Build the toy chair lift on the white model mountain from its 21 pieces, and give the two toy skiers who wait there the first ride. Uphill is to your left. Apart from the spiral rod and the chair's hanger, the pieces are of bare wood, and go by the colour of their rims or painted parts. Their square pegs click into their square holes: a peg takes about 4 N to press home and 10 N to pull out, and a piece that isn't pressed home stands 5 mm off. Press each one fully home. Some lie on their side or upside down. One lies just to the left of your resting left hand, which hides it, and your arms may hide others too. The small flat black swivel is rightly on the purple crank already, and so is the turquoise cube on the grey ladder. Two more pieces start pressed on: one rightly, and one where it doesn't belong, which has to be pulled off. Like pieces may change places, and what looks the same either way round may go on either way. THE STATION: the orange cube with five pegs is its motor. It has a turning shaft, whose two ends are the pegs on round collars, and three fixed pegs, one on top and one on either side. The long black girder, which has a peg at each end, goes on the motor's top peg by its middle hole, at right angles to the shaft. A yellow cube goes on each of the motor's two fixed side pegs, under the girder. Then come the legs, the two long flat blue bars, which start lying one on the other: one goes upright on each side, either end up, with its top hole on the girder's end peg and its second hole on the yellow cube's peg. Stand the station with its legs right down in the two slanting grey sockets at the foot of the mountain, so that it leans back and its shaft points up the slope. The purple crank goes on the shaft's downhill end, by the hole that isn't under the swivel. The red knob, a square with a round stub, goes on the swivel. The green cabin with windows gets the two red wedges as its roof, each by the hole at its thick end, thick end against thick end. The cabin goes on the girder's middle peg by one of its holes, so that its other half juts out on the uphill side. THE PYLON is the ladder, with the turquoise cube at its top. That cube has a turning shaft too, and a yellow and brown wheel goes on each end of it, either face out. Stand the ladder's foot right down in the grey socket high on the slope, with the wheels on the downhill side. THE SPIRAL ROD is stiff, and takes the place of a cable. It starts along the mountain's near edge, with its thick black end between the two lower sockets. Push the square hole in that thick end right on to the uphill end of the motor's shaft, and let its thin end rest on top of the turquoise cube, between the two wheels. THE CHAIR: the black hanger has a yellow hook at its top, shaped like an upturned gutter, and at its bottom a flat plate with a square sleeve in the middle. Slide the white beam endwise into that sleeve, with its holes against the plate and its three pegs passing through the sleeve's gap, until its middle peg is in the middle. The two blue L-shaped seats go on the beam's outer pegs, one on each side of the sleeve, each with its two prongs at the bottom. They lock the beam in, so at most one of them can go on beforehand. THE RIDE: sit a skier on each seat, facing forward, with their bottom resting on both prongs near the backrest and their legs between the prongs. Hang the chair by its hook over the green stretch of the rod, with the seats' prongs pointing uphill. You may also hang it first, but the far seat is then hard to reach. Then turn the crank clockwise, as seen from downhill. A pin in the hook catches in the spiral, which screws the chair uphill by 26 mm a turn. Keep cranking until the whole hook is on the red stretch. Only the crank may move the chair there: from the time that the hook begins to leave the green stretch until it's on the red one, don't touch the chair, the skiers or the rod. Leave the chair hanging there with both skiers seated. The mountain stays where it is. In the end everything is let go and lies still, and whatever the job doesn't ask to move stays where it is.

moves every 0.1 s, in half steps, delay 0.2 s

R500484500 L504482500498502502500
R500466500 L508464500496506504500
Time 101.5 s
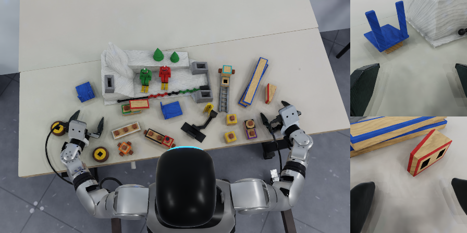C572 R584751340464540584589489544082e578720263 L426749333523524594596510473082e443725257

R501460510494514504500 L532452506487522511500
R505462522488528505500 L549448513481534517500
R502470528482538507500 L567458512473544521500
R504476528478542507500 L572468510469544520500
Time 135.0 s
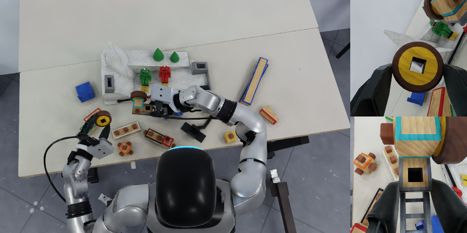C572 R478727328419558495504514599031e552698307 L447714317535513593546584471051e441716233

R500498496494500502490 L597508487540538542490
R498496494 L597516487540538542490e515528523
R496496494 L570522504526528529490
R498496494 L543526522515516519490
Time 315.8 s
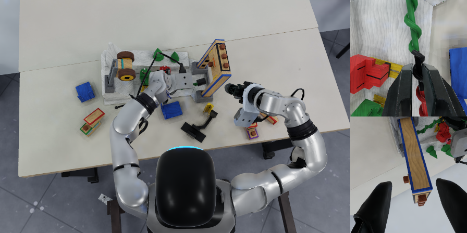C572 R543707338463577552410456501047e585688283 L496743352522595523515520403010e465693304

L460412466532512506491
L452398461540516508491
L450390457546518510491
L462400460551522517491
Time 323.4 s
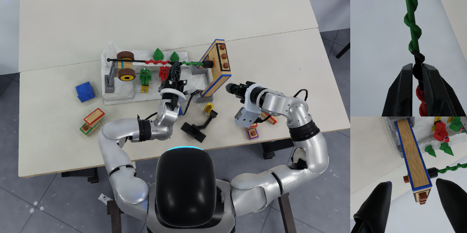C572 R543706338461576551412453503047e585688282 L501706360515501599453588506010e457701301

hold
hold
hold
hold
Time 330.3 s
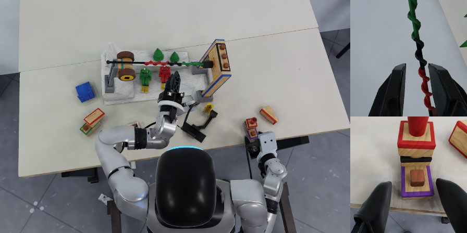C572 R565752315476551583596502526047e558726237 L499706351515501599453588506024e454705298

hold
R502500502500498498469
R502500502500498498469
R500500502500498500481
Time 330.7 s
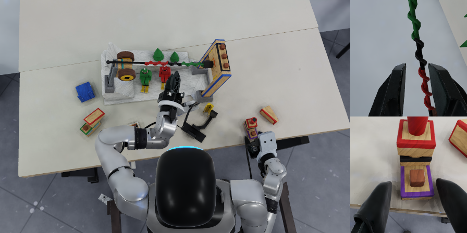C572 R566752316476551583596502526042e558726237 L499706351515501599453588506024e454705298

R500500502500500500487
R500500500500500500487
R500500500500500500487
hold
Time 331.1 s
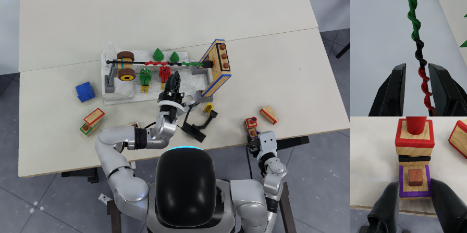C572 R566752316476551583596502527031e558726237 L499706351515501599453588506024e454705298

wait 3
R500480500
R500460500
R495440514499502514490
R488432529496504530490
R482436545493506548490
R477446549489508559490
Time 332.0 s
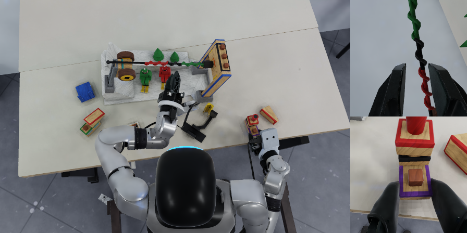C572 R565746318475551583596505527031e560727241 L499706351515501599453588506024e454705298

R475456551484510567490
R475464551482510569490
R480474541485508557490
R484482531488506545490
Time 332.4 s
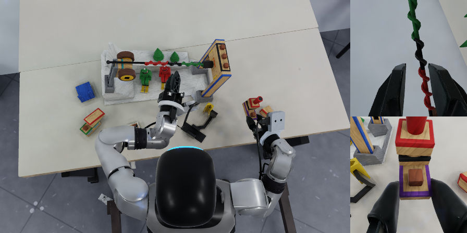C572 R561734328463543582590537522031e564730258 L499706351515501599453588506024e454705298

R485486527490504538490
R480480531494500538490
R472468543495500548490
R469464550495502558490
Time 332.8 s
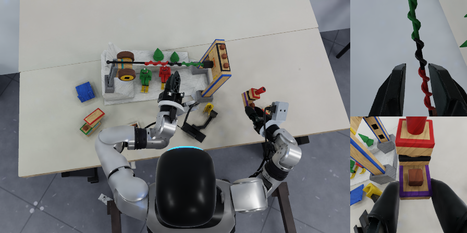C572 R559732335457539582579560513031e564729269 L499706351515501599453588506024e454705298

R465460558494504566490
R467462560494506568490
R469466562494506570490
R471468563494506568490e482488539
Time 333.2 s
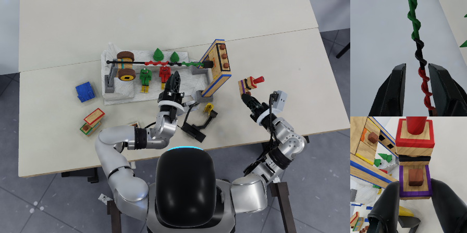C572 R555727344450528582557582507031e562727277 L499706351515501599453588506024e454705298

R473470565492506568490e489488527
R472468567494506568490
R466468568496506570490
R466474568494506568490
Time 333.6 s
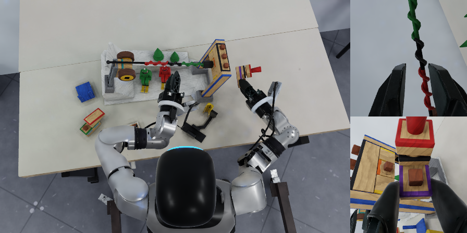C572 R552724355448513584522598499031e558725284 L499706351515501599453588506024e454705298

R461474548497504550490
R458472528500504532490
R467476510503500516490
R486470507508500506490
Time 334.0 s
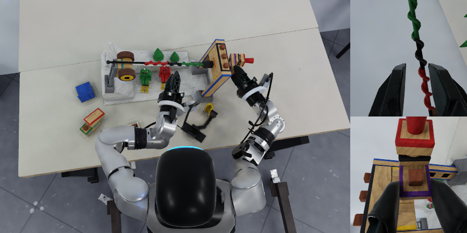C572 R546722364450500587488599493031e554723289 L499706351515501599453588506024e454705298

R496474506508498502490
R492476506508498502490
R492476504508498502490
R490476503506496502490
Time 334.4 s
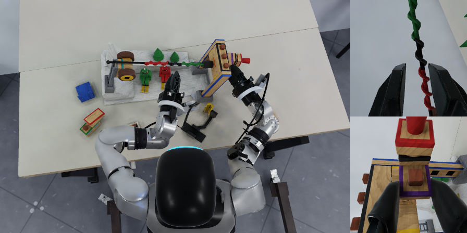C572 R544722365452499587484598493031e551724289 L499706351515501599453588506024e454705298

R490480503506496500490
R492488502
R496496500
hold
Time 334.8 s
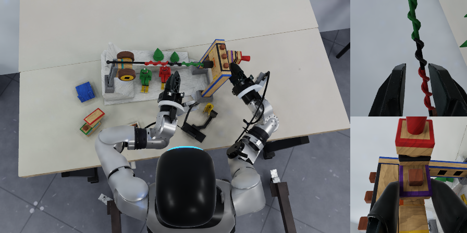C572 R543719365451496587483598495031e550724290 L499706351515501599453588506024e454705298

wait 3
R504498496502502502490
R510496493504502504490
R506496492
R502498494
R498498498
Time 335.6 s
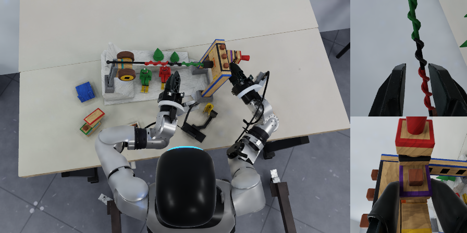C572 R543718365450494586483598497031e550724290 L499706351515501599453588506024e454705298

R494500498
R490498497
R488496497
R490498499
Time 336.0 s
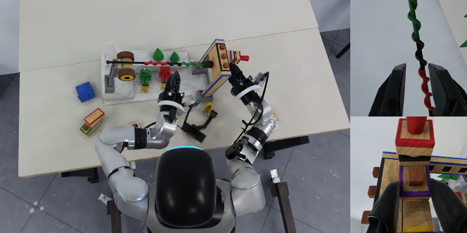C572 R542718364450493587482598498031e549724290 L499706351515501599453588506024e454705298

R492500502
R492504504
R490506505
R488508507
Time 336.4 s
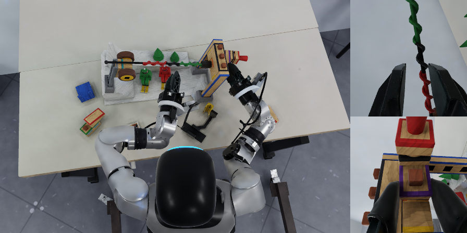C572 R541717364452493587482598498031e547725289 L499706351515501599453588506024e454705298

R485510509
R486510507
R486514507
R486512503498488506490
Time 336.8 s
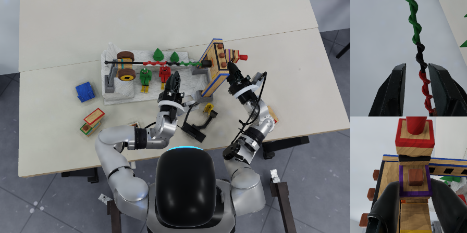C572 R541718366453491588481598499031e548724290 L499706351515501599453588506024e454705298

R488508499499480512490
R492506496501476518490
R492502492501476522490
R492502494501484516490
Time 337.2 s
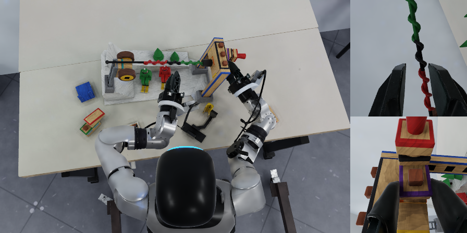C572 R540718366448489584477597499031e551723291 L499706351515501599453588506024e454705298

R492502496499492510490
R494500498
R496500500
hold
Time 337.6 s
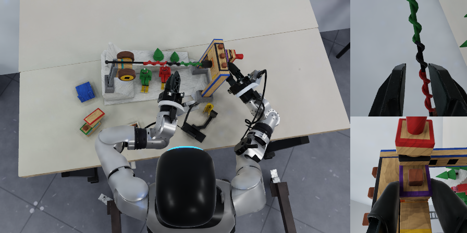C572 R540718366442484580469595497031e556720292 L499706351515501599453588506024e454705298

hold
hold
hold
R486498497500496496490
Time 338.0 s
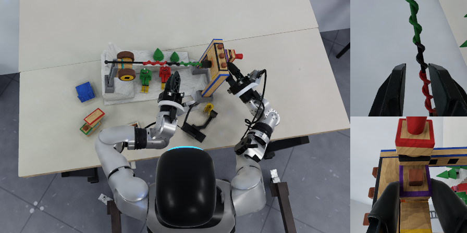C572 R539718366442483580469595497031e556720293 L499706351515501599453588506024e454705298

R476496497502492492490
R470494494506492492490
R464492494512490497490
R464492494510490499490
R464492492506488500490
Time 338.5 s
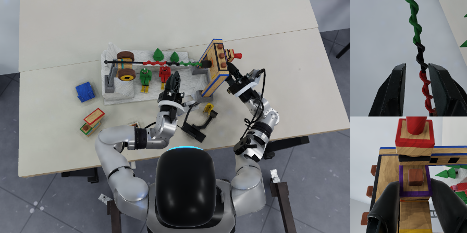C572 R538718366441484579471596498031e555720293 L499706351515501599453588506024e454705298

R466494490496486502490
R468494490488484499490
R468492490492486502490
R470492490500488502490
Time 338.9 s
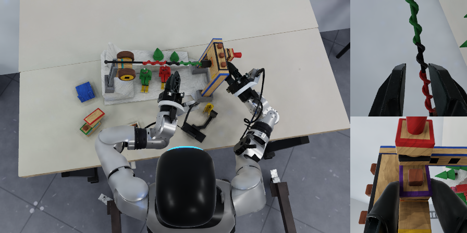C572 R538718366441485579473596498031e555720293 L499706351515501599453588506024e454705298

R478494493506492502490
R486496493506494502490
R488498493506496500490
R490498493
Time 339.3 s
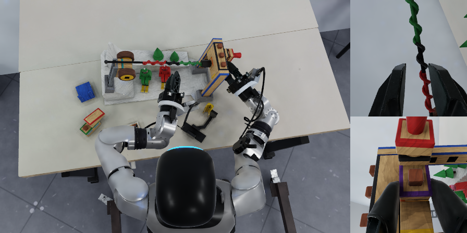C572 R538718366440487579473596495031e555720293 L499706351515501599453588506024e454705298

R494500496504498500490
R500502496502500500490
R506502496500502500490
R506504496
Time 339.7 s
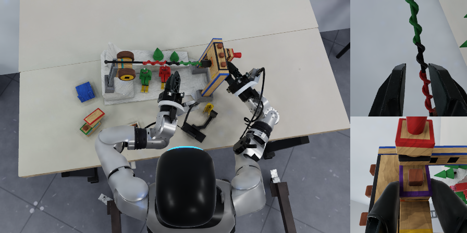C572 R538718366441486579473596497031e555720293 L499706351515501599453588506024e454705298

R506502496
R504502496
R504502496
R504502496
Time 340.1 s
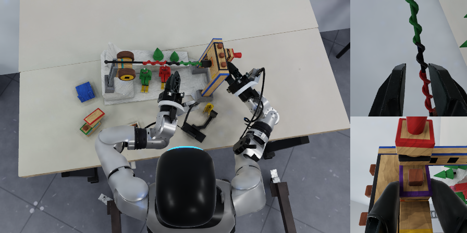C572 R538718366441486579473596497031e555720293 L499706351515501599453588506024e454705298

R504502496
R502502498
hold
hold
hold
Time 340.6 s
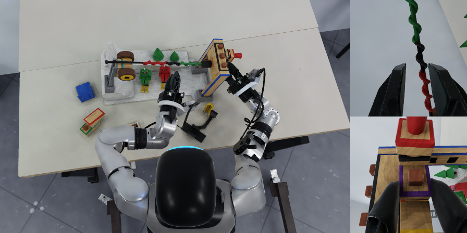C572 R538718366441485579473596497031e555720293 L499706351515501599453588506024e454705298

R502502500500500500515
R502502500500500500515
R502502502500502500511
hold
hold
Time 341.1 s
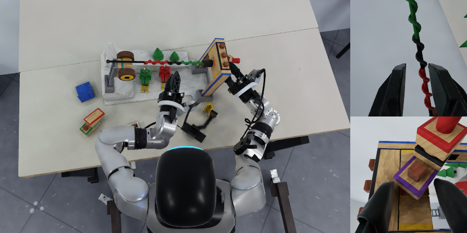C572 R538718365440485579472596497043e555720293 L499706351515501599453588506024e454705298

hold
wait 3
R507500488
R513502477
R520504469
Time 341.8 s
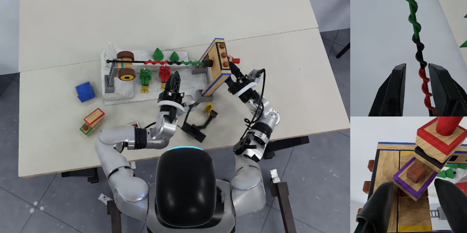C572 R538718365441486579473596497044e555720292 L499706351515501599453588506024e454705298

R522504467
R528500461502498492533
R536498458501500480533
R540498462504506460520
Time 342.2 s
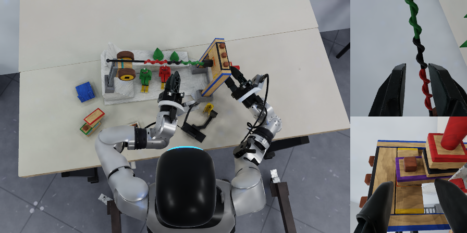C572 R542720361441488580474597496050e555723290 L499706351515501599453588506024e454705298

R540496468509512446500
R535498474513514439500
R533500476515514437500
R529508480518512435500e526514457
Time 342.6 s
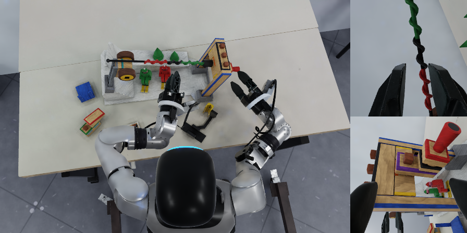C572 R548720355443500582498600499076e557725286 L499706351515501599453588506024e454705298

R529508482522512435500e533514448
R523506485525510435500
R517502489529506439500
R523504489531506438500
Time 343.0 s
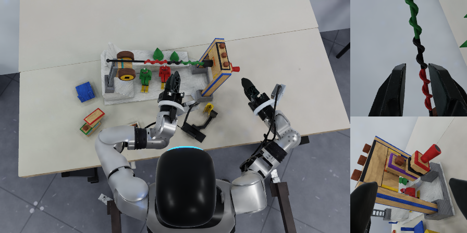C572 R555722351453511587539592510076e561727278 L499706351515501599453588506024e454705298

R525506489531504438500
R525506489533500438500
R525506489533496440500
R525506487533494440500
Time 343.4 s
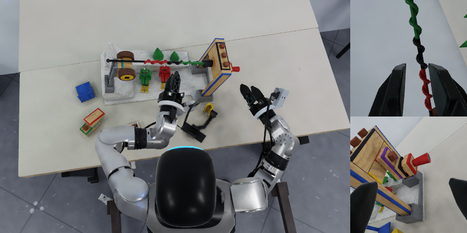C572 R558723349457511590565573522076e565728270 L499706351515501599453588506024e454705298

R525506487531492440500
R527508487531488438500
R529510488529486437500
R531514488525484437500
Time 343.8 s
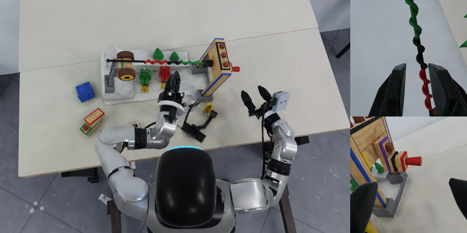C572 R560724346455508589583541538076e570726264 L499706351515501599453588506024e454705298

R531514488523482437500
R531516486521480437500
R533518484519478439500
R533518484515476439500
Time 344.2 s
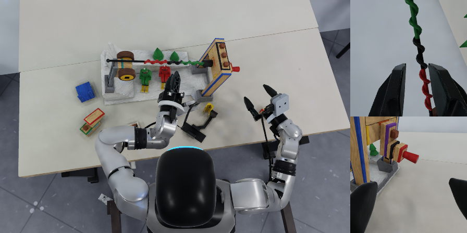C572 R563725345447511584585503553076e574723262 L499706351515501599453588506024e454705298

R535518484511476437500
R533516486509474436500
R533516486505474438500
R533518486501472440500
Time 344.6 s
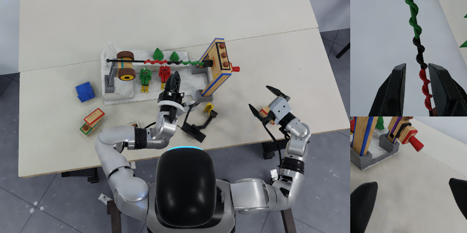C572 R567728342439525575569469566076e578719264 L499706351515501599453588506024e454705298

R535518486497472440500
R535518486493472440500
R535518486491472439500
R535518486487474441500
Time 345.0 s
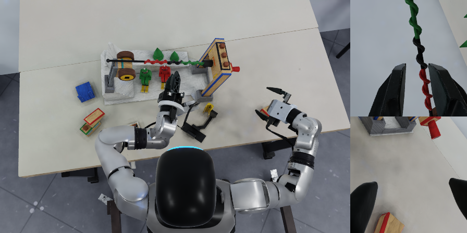C572 R570731339438547563539449577076e582713267 L499706351515501599453588506024e454705298

R535520484483474441500
R535520484479476443500
R535520484475476443500
R535518484473478444500e508450528
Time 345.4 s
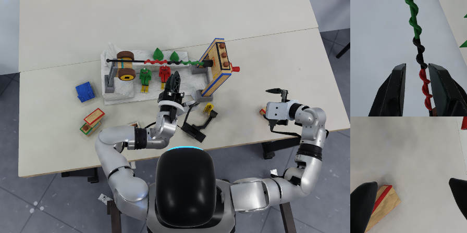C572 R574735337448572546504448585076e585706272 L499706351515501599453588506024e454705298

R537520484471478444500e504450530
R537522482465480446500
R533524482463482448500
R539522480461486450500
